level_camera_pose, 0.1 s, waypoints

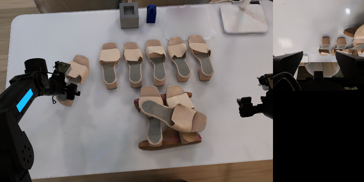R 379 597 173, -6 85 53, -99 -1 -10, 76. L -273 733 258, 21 94 28, -94 11 32, 48. Camera 804, 0 95 32, 100 0 0
R595649293494585553401499490076 L432683314521594528406511532048

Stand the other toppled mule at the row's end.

R595649293494585552401500490076 L432683315522593529406512533004
